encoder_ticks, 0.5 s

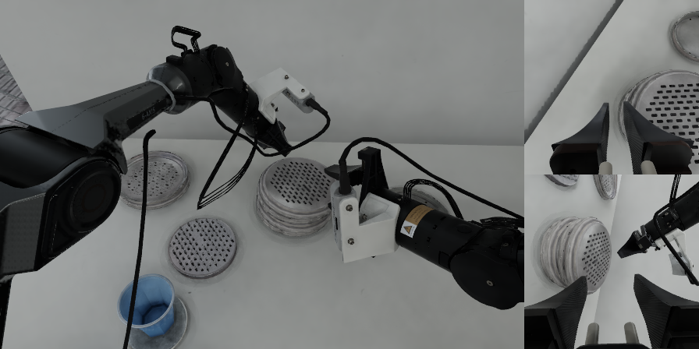R joints 33 90 -31 -1 -31 -90, 343 -80 143, 78 49 -39, 32 21 92, 59. L joints -22 129 -114 -29 51 48, 493 5 113, 32 -50 -80, -86 -52 -1, 16. Camera 23 48 496, 70 -3 -71, -1 -100 3
2422,3075,1696,2034,1697,1023,59,1801,3517,750,1718,2627,2589,16

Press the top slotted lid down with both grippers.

2425,3079,1694,2039,1701,1020,61,1779,3468,814,1730,2608,2560,16
